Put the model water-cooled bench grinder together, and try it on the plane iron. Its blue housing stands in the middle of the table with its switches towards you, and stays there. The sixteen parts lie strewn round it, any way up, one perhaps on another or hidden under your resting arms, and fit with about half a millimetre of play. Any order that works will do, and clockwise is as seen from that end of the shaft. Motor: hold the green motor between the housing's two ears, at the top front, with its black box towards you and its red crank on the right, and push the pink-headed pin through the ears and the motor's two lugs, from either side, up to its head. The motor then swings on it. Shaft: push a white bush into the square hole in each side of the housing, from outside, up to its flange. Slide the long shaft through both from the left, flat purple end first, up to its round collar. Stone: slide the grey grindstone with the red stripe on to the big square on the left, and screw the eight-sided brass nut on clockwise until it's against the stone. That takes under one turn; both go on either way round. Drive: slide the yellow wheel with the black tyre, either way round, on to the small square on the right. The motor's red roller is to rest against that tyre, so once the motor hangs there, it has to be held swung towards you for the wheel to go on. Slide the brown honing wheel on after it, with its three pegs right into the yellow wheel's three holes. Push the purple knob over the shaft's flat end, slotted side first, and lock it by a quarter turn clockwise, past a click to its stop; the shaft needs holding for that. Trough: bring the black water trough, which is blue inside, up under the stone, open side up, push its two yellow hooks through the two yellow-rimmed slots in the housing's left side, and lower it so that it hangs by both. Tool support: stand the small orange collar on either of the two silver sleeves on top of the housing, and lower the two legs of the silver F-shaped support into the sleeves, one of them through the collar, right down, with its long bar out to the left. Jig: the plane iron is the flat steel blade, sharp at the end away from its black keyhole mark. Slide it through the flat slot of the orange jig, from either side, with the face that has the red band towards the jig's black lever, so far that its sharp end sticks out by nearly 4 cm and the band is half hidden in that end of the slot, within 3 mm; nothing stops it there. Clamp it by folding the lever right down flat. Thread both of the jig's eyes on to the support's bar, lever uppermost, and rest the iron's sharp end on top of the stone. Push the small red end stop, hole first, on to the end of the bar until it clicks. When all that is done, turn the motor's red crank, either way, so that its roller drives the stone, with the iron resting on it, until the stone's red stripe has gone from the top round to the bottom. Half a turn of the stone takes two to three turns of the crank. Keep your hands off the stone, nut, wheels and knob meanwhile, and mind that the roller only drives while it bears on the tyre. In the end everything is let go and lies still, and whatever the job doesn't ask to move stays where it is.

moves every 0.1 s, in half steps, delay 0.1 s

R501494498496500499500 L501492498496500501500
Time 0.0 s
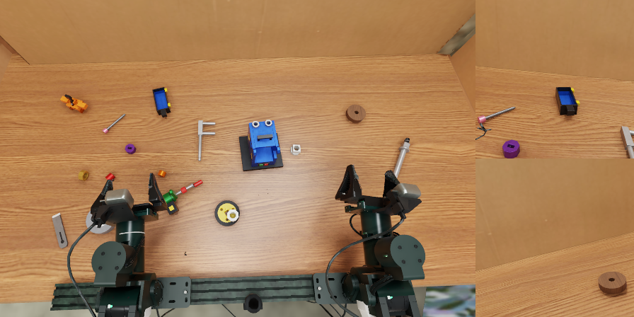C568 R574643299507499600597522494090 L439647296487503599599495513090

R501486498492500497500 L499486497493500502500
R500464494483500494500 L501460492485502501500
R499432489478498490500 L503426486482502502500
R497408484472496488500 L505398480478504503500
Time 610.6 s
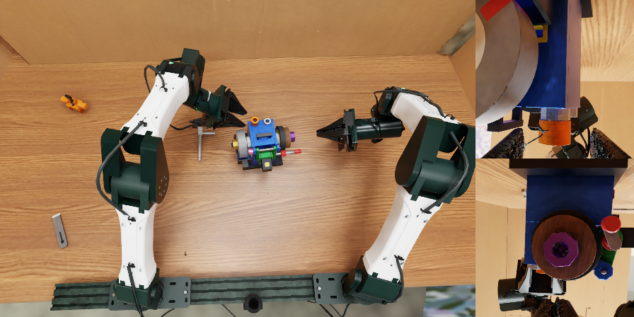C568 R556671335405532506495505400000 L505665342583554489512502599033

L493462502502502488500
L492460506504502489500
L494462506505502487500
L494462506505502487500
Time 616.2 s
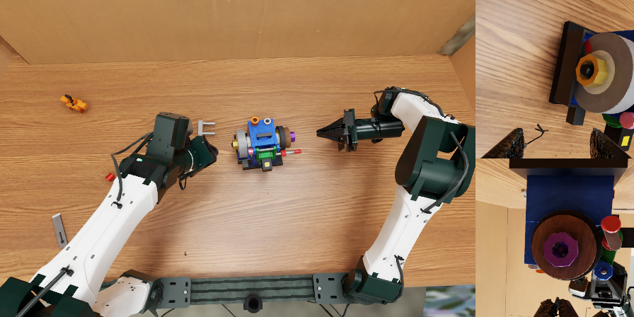C568 R556671335405532506495505400000 L482663316541579546578444527033

L462548487531510545500
L463546485531508546500
L460546486530506548500
L459544490530506548500
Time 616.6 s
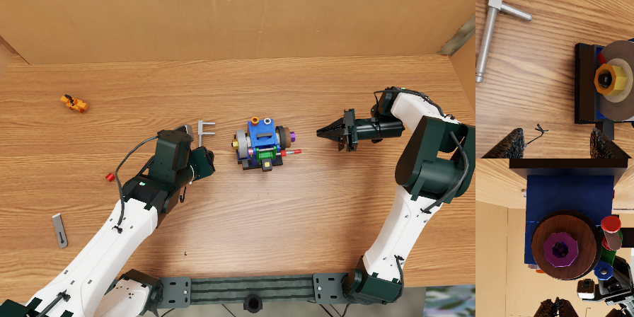C568 R556671335405532506495505400000 L479665316531573561588454511033

L462552506530502548500
L466560520527502550500
L471578535521498550500
L473600541514496551500
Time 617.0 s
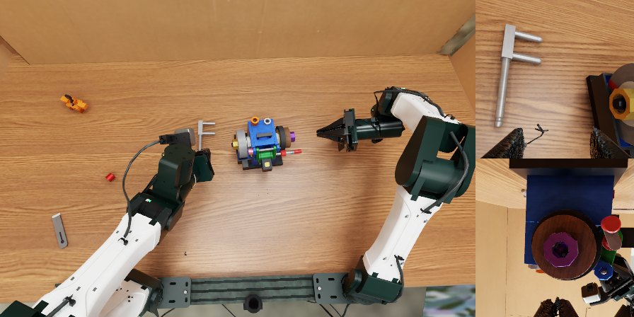C568 R556671335405532506495505400000 L476665320521560577594467499033

L475596523502496543500
L475592512499496540500
L476580513503496535500
L480584510501496534500
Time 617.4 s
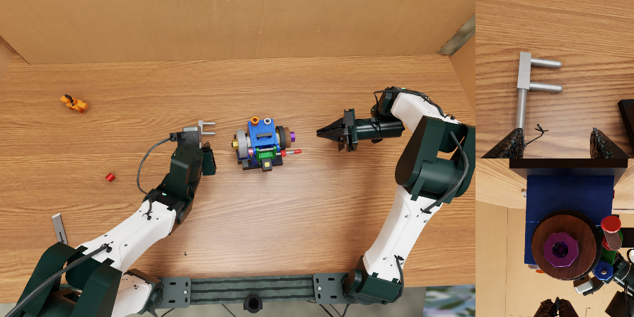C568 R556671335405532506495505400000 L475672329512553584598482498033

L478584497495496532500
L480576491495496528500
L480568489495496526500
L481568487493496525500
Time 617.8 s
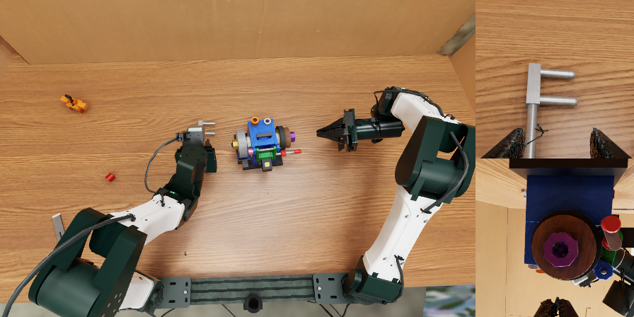C568 R556671335405532506495505400000 L474677333506549587600491498033

L480568485494496523500
L480564485495496521500
L484562480491496520500
L484562480489496520500
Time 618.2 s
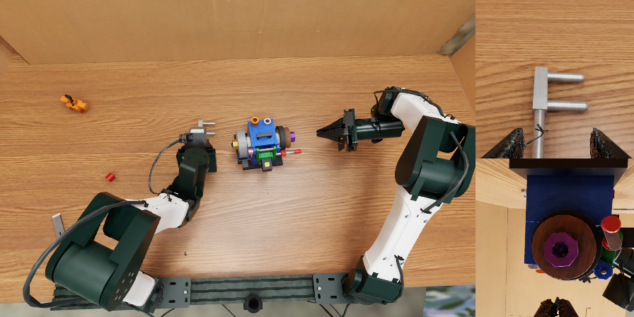C568 R556671335405532506495505400000 L473680334503546589600496499033

L483558482494496519500
L484556480492498516500
L483554475488498515500
L485550476489498513500
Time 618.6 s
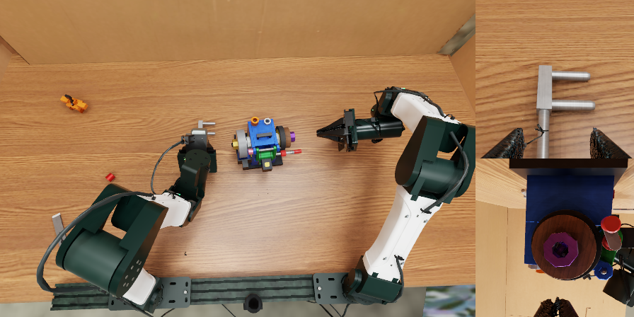C568 R556671335405532506495505400000 L473682335501544590600500499033

L487546476490498511500
L487546476488496511500
L485548476488496511500
L489538482490498509500
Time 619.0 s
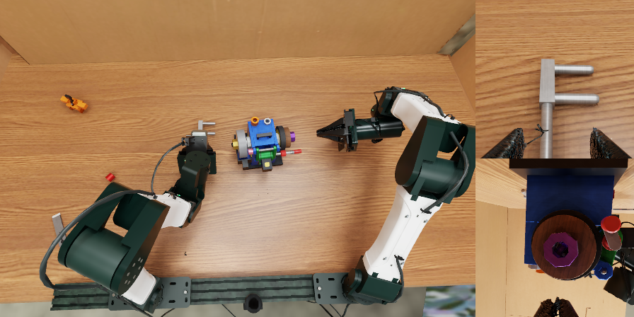C568 R556671335405532506495505400000 L472684334500546589600502499033

L494522487494498506500
L499506496
hold
hold
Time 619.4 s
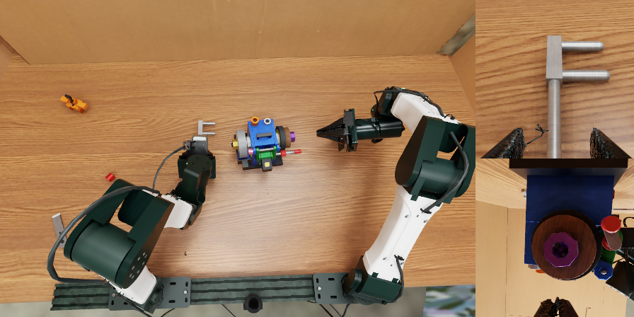C568 R556671335405532506495505400000 L471688332497548587600505500033

hold
L495508513
L491518526500498500500
L493520540
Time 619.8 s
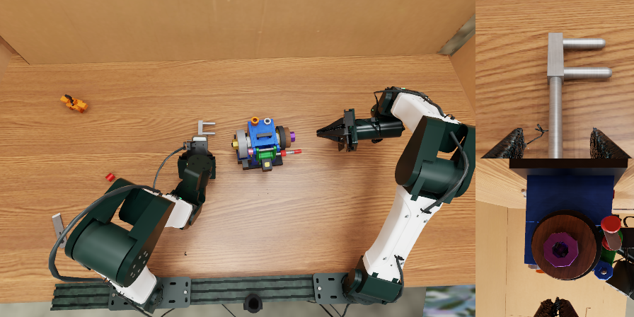C568 R556671335405532506495505400000 L471689332497550587600506500033

L495510551504498495500
L501496545506500494500
L505494542506502494500
L505496540506502496500
